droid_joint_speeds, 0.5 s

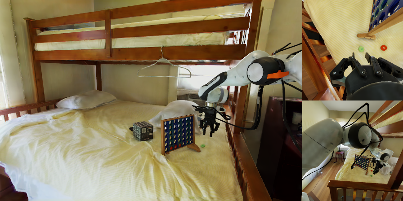R joints -26 45 -10 -80 18 112 51, 582 -334 97, -8 28 -96, 99 -6 -10, 47. Camera 161 603 523, 71 -67 -20, -68 -73 2

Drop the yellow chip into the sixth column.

[-0.04, 0.23, 0.02, 0.27, 0.06, -0.12, 0.15, 0.48]
